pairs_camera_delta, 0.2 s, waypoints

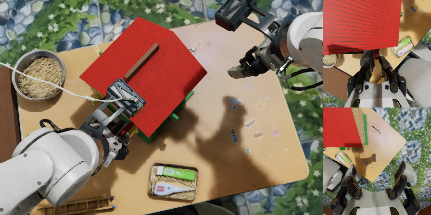R 168 -105 767, -31 -4 95, 66 -73 19, 112. L -80 53 818, 34 -14 93, 74 65 -17, 11. Camera 949, 0 -25 -97

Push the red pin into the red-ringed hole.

R: position x=+0 y=+0 z=+0 | L: position x=+2 y=-4 z=+0 rotation rx=+0.1 ry=-0.2 rz=-0.2 grip=-11
